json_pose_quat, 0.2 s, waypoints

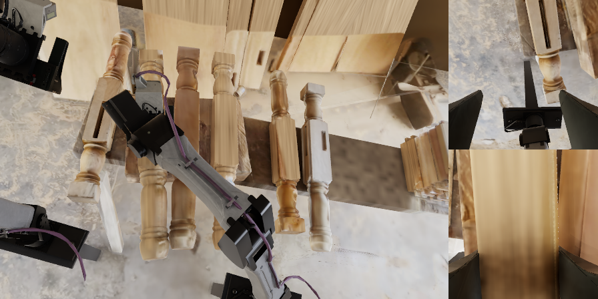R 311 120 145, 64 15 -76, 33 -94 9, 66. L 274 351 301, 45 -2 -89, -1 -100 1, 87. Camera -10 -15 850, 44 -8 -90, 25 -95 21
{"right": {"position": [0.311, 0.120, 0.145], "rotation": [0.017, -0.921, -0.173, -0.348], "gripper": 0.066}, "left": {"position": [0.274, 0.351, 0.301], "rotation": [0.007, 0.973, -0.005, 0.229], "gripper": 0.087}}

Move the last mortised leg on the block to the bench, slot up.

{"right": {"position": [0.306, 0.128, 0.197], "rotation": [0.049, -0.906, -0.164, -0.387], "gripper": 0.025}, "left": {"rotation": [0.007, 0.973, -0.004, 0.229]}}
